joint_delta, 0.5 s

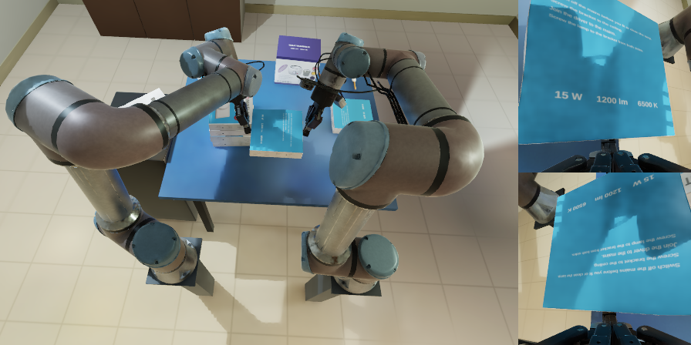R joints 86 -81 97 -76 -74 87, 411 -122 224, -46 30 -83, 87 0 -48, 0. L joints 61 -80 99 -92 -120 -118, 411 81 222, -46 -30 -83, -87 0 49, 0. Camera -189 28 986, 49 1 -87, 5 -100 2

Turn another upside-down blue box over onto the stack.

R543428529332522533501 L513403548365594491499
